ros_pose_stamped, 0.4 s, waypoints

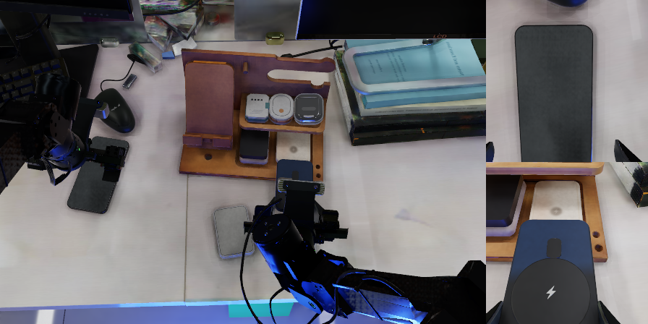R 352 -119 44, 86 -9 -50, -10 -99 0, 67. L 424 247 69, 26 -5 -97, -21 -98 0, 87. Camera -14 -13 854, 49 -2 -87, -3 -100 1
right_pose: {position: {x: 0.3522, y: -0.1193, z: 0.0441}, orientation: {x: 0.866, y: -0.043, z: 0.498, w: 0.026}}
right_gripper: {position: 0.0671}
left_pose: {position: {x: 0.4238, y: 0.2472, z: 0.0692}, orientation: {x: 0.986, y: -0.103, z: 0.131, w: 0.012}}
left_gripper: {position: 0.0873}

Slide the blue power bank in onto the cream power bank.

right_pose: {position: {x: 0.4027, y: -0.1220, z: 0.0439}, orientation: {x: 0.867, y: -0.039, z: 0.497, w: 0.027}}
right_gripper: {position: 0.0468}
left_pose: {position: {x: 0.4237, y: 0.2472, z: 0.0691}, orientation: {x: 0.986, y: -0.104, z: 0.131, w: 0.012}}
left_gripper: {position: 0.0878}
